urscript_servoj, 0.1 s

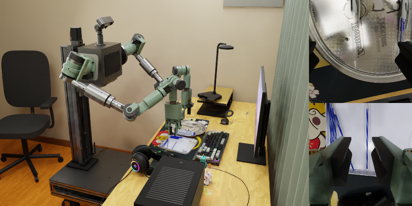R joints 157 -84 -114 -67 44 117 -44, 496 -137 85, 1 6 -100, 100 -1 1, 22. L joints 32 100 -62 -73 -30 118 -42, 497 163 74, 1 0 -100, -25 -97 0, 75. Camera 943 -1674 859, -32 88 -34, 94 35 0
servoj([2.7358, -1.4621, -1.9971, -1.1714, 0.7616, 2.0403, -0.7635]) # right
rq_move(182) # right
servoj([0.5573, 1.7418, -1.0865, -1.2803, -0.5300, 2.0627, -0.7253]) # left
rq_move(0) # left

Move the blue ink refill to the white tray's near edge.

servoj([2.7446, -1.5108, -1.9629, -1.0968, 0.6927, 2.0288, -0.8267]) # right
rq_move(174) # right
servoj([0.5595, 1.7304, -1.0693, -1.2857, -0.5535, 2.0605, -0.7385]) # left
